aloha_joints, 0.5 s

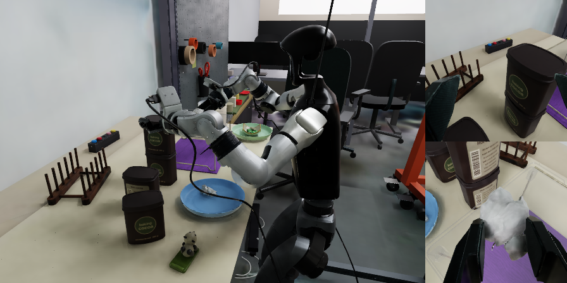R joints -61 -49 11 -11 54 73 19, 367 -68 203, 60 63 -50, 75 -66 6, 32. L joints -46 56 13 -3 -47 54 -32, 396 186 258, 81 -56 -19, -57 -82 2, 85. Camera -10 859 506, 31 -87 -38, -94 -34 0
[-0.811, 0.982, 0.235, -0.051, -0.826, 0.945, -0.555, 0.99, -1.064, -0.861, 0.188, -0.193, 0.936, 1.282, 0.329, 0.38]

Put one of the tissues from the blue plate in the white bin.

[-0.811, 0.982, 0.235, -0.051, -0.826, 0.945, -0.555, 0.99, -1.012, -0.982, 0.054, -0.095, 0.944, 1.304, 0.313, 0.00]
